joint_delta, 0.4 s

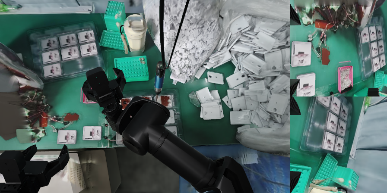R joints -72 -25 73 -83 -87 33 -33, 663 21 119, 76 37 -54, 43 -90 0, 94. L joints -27 57 -36 -141 113 32 86, 416 175 101, 68 0 -73, 0 -100 0, 94. Camera 413 -138 755, 25 0 -97, 0 -100 0

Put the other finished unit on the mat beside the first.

done
